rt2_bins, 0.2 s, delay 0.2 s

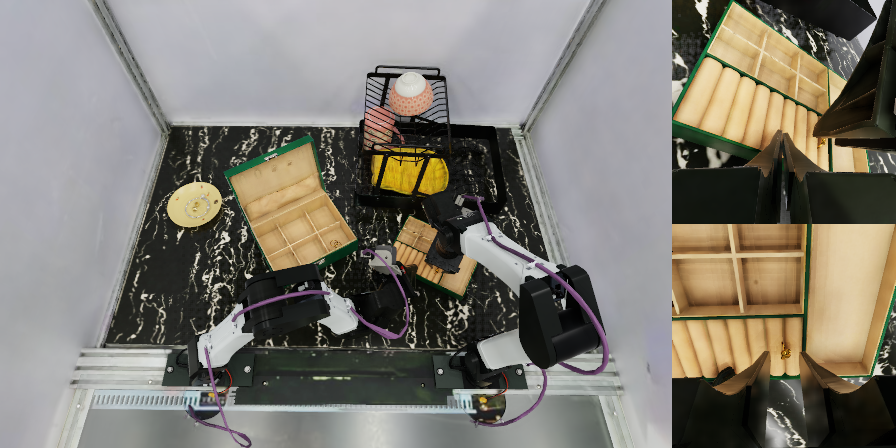R 244 -238 46, 29 -17 -94, -48 -88 1, 25. L 243 -175 39, 88 -46 -15, -30 -77 57, 0. Camera -164 4 951, 50 2 -86, 1 -100 -1

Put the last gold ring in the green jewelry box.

0 127 128 126 128 128 128 177 128 128 128 128 128 128 255
